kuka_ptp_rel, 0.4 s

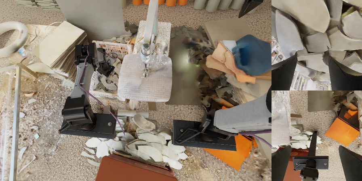R joints -12 86 111 -88 -6 -9, 272 -275 817, 46 1 -89, -2 -100 -2, 87. L joints 13 196 133 -15 -2 41, 443 354 118, 19 7 -98, -46 -88 -15, 57. Camera -75 0 1073, 38 9 -92, 9 -99 -5

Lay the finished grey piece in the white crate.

L: PTP_REL {A1 0.08, A2 -0.26, A3 -0.63, A4 0.45, A5 0.23, A6 0.39}
L: GRIP(50.1)
